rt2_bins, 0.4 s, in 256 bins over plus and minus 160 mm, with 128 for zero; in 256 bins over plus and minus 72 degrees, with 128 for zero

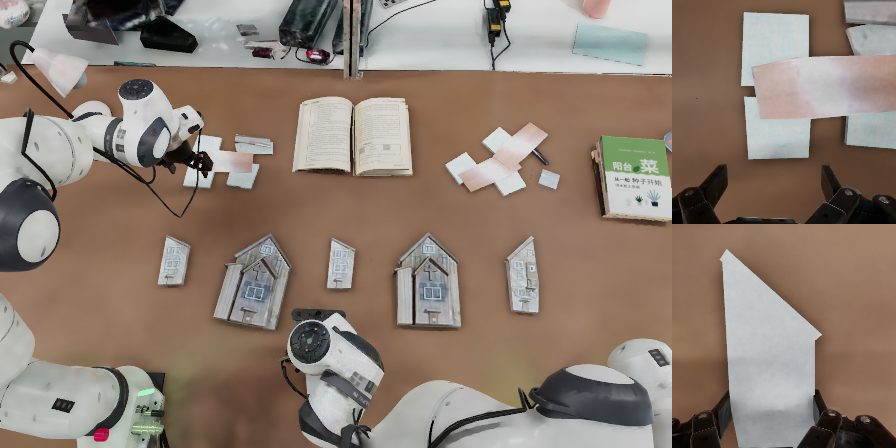R 97 63 18, 0 0 -100, 1 -100 0, 72. L 577 438 65, 0 0 -100, -10 -100 0, 87. Camera 1 4 1129, 38 2 -93, 3 -100 -1

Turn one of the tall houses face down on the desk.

0 128 128 122 128 128 128 163 128 128 128 128 128 128 0
